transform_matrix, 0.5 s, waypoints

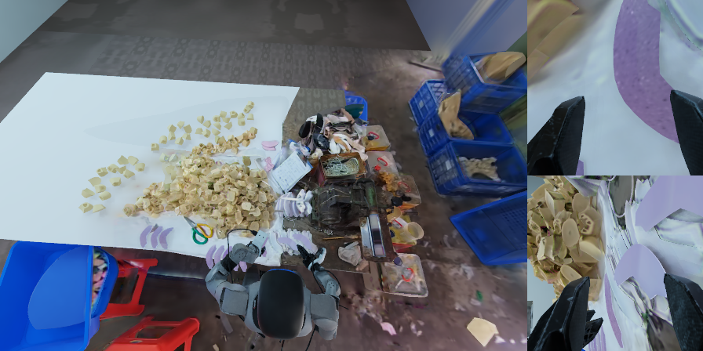R 220 -116 49, 74 56 -37, -23 -30 -92, 44. L 221 86 29, 38 -17 -91, -42 -91 -1, 48. Camera 56 53 1109, 46 3 -89, 8 -100 0
right matrix: 0.628 -0.234 0.742 0.220 -0.772 -0.305 0.558 -0.116 0.096 -0.923 -0.372 0.049; gripper: 0.044
left matrix: 0.825 -0.418 0.381 0.221 -0.382 -0.908 -0.170 0.086 0.417 -0.006 -0.909 0.029; gripper: 0.048

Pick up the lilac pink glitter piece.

right matrix: 0.625 -0.230 0.746 0.203 -0.774 -0.304 0.555 -0.130 0.099 -0.925 -0.368 0.053; gripper: 0.045
left matrix: 0.848 -0.371 0.379 0.240 -0.338 -0.929 -0.154 0.069 0.409 0.002 -0.913 0.020; gripper: 0.049
